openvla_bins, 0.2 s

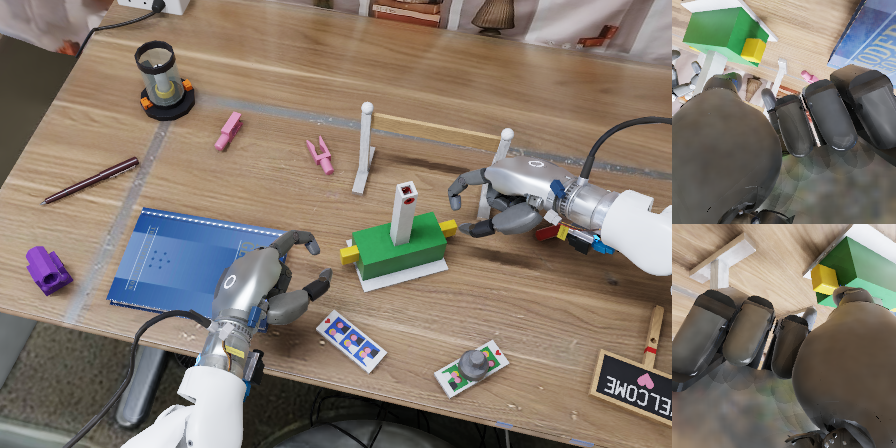R 182 -11 966, -52 48 70, 18 87 -46, 25, tips -43 -147 234, -40 -178 233, -11 -138 135, 9 -142 131, 21 -151 119. L -23 54 913, 72 -4 69, -47 -76 44, 27, tips -53 152 228, -50 187 228, -18 148 133, 0 151 127, 13 162 117. Camera 903, 0 -52 -86

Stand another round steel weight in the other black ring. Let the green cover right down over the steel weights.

134 139 117 126 120 138 76 128 128 128 128 128 128 128 128 128 128 128 128 128 128 128 133 122 136 124 127 146 80 128 128 128 128 128 128 128 128 128 128 128 128 128 128 128
